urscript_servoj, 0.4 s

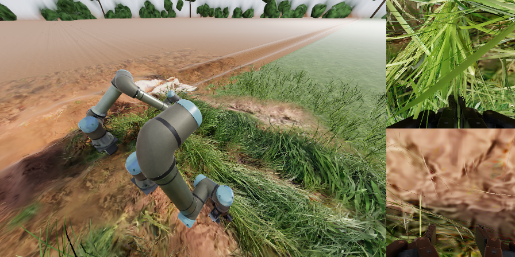R joints -2 -57 127 -167 -92 -77, 107 -779 95, -3 -11 -99, 26 96 -12, 55. L joints 57 -38 84 -174 -94 -13, 773 -89 185, 47 -39 -79, 41 89 -19, 6. Camera -82 -706 969, 58 39 -71, 55 -83 0
servoj([-0.0397, -1.0020, 2.2149, -2.9134, -1.5989, -1.3387]) # right
rq_move(96) # right
servoj([0.9917, -0.6651, 1.4664, -3.0435, -1.6491, -0.2213]) # left
rq_move(238) # left

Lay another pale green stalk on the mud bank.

rq_move(95) # right
servoj([0.9991, -0.6889, 1.4473, -3.0016, -1.6550, -0.2158]) # left
rq_move(255) # left
